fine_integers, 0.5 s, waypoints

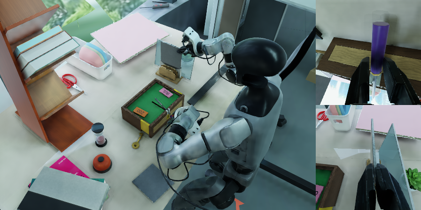R 393 -188 184, 87 5 -50, 7 -100 1, 3. L 258 33 49, 51 -29 -81, 17 96 -24, 16. Camera -129 679 1012, 38 -52 -76, -81 -59 0
39301,-18820,18354,-26949,-1054,-15645,350,25771,3293,4872,1337,25479,-3731,1582

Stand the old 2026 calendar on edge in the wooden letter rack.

39333,-18744,16080,-27024,-614,-15451,0,25749,3295,4862,1344,25490,-3731,0
